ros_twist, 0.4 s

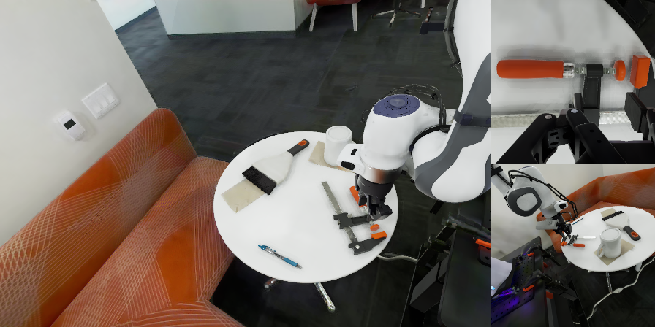R 384 102 72, 0 2 -100, -66 75 1, 47. Camera 354 528 718, 50 -48 -72, -82 -54 -20

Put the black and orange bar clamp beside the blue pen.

twist: {linear: {x: 0.001, y: 0.000, z: -0.041}, angular: {x: 0.00, y: 0.01, z: 0.00}}
gripper: {position: 0.046}
